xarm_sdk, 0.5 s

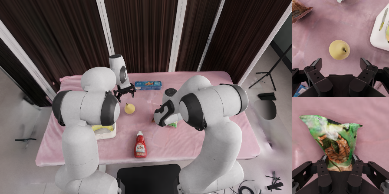R 422 -145 22, 0 0 -100, -94 34 0, 49. L 546 123 131, -23 -8 -97, -37 93 1, 85. Camera -124 1 1102, 57 -1 -82, -5 -100 -2
right.set_servo_cartesian([422.5, -145.3, 22.5, 179.9, 0.1, -110.0])
right.set_gripper_position(489)
left.set_servo_cartesian([545.6, 123.5, 131.4, 179.6, -13.9, -158.4])
left.set_gripper_position(848)

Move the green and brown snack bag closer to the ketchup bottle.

right.set_servo_cartesian([423.9, -144.7, 19.8, 180.1, -0.1, -109.9])
right.set_gripper_position(717)
left.set_servo_cartesian([545.5, 123.3, 131.3, 179.6, -13.9, -158.4])
left.set_gripper_position(850)
